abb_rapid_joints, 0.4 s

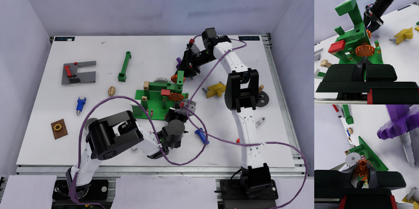R joints 11 154 140 -64 -56 19, 478 -68 82, -5 84 -54, -6 -54 -84, 21. L joints -66 123 52 67 -57 14, 325 -53 94, 99 -16 -6, -17 -94 -30, 0. Camera -155 3 955, 48 2 -88, 0 -100 -2
T_ROB_R: MoveAbsJ [10.5,153.6,139.7,-63.6,-56.3,18.7], vmax, fine, tool0;
T_ROB_R: g_MoveTo 21.1;
T_ROB_L: MoveAbsJ [-66.5,123.0,52.3,66.5,-57.0,14.3], vmax, fine, tool0;
T_ROB_L: g_MoveTo 0.0;

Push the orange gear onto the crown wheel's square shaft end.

T_ROB_R: g_MoveTo 0.0;
T_ROB_L: MoveAbsJ [-64.7,124.3,53.6,68.3,-55.2,14.6], vmax, fine, tool0;
